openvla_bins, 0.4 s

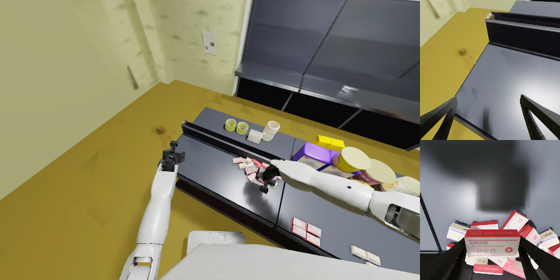R 338 259 857, 1 58 82, -89 -37 27, 68. L -228 81 896, -6 -29 96, 99 11 9, 89. Base. Camera 955, 0 -58 -82

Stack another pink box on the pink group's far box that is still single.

128 126 128 129 130 131 185 128 128 128 128 128 128 252 128 128 128
